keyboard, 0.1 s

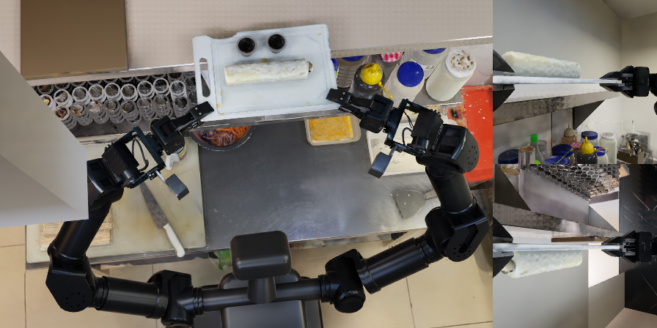R 191 1246 498, -91 0 41, 0 -100 -1, 8. L -89 1245 467, 81 0 59, -1 100 1, 8. Camera 2076, 0 96 27, 100 0 0

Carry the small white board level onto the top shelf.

R> a2 f1 w15 x8 L> a1 f1 w15 x8
